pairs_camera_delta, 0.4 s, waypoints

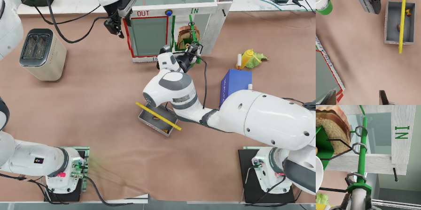R 171 -250 827, 58 -66 47, 15 -49 -86, 18. L -131 -296 745, 17 40 90, -43 85 -29, 55. Camera 1037, -1 -33 -94

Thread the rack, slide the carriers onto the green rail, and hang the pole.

R: grip=-18 | L: position x=+0 y=+0 z=+0 rotation rx=+0.0 ry=+0.0 rz=+0.0 grip=+1
